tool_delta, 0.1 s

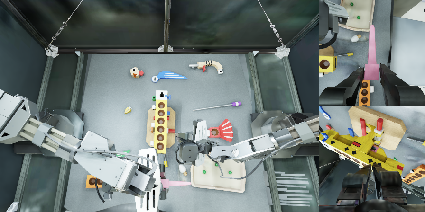R 65 679 113, -71 62 34, -2 47 -88, 0. L 10 561 -40, 30 94 -13, 3 -15 -99, 22. Camera 828, 0 95 32, 100 0 0

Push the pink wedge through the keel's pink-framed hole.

R508497519502501498500 L500487467500499497478
